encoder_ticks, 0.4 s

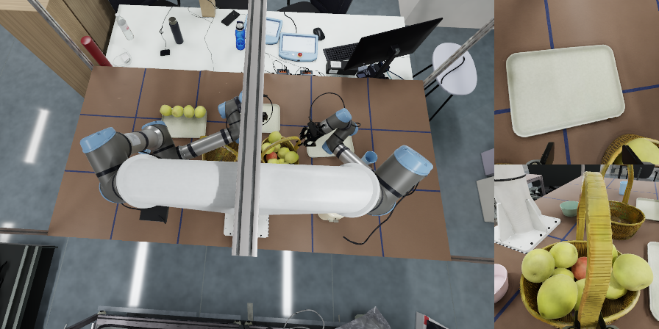R joints 52 -74 81 -13 157 -23, 410 -291 152, -28 65 -71, 92 40 1, 22. L joints -37 -147 -80 -96 -114 -60, 540 -31 178, 10 -19 -98, -18 -97 17, 87. Camera -171 -12 1587, 29 2 -96, 5 -100 0
2639,1210,2971,1904,3833,1790,22,1622,371,1139,953,756,1370,87

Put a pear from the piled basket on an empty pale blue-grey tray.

2639,1210,2971,1904,3833,1790,0,1702,265,1216,1000,785,1629,88
